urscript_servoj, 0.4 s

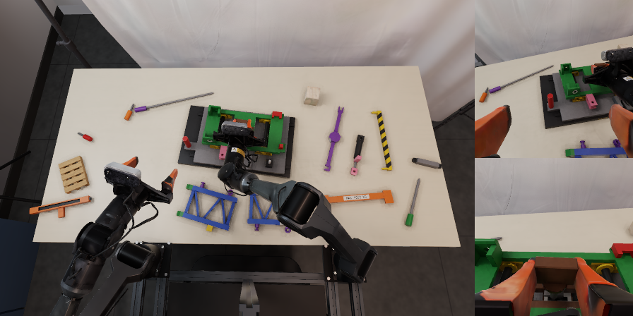R joints 58 129 -80 91 -55 -50, 427 15 117, 93 -12 -35, -13 -99 -1, 38. L joints -13 36 -36 5 36 -6, 214 231 294, 84 -26 -48, -30 -95 -1, 98. Camera 2 -3 980, 33 3 -94, 2 -100 -3
servoj([1.0143, 2.2505, -1.4040, 1.5816, -0.9632, -0.8706]) # right
rq_move(159) # right
servoj([-0.2320, 0.6326, -0.6252, 0.0915, 0.6225, -0.1029]) # left
rq_move(5) # left

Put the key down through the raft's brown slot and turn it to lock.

servoj([1.0141, 2.2630, -1.3923, 1.5816, -0.9599, -0.8684]) # right
rq_move(255) # right
rq_move(2) # left
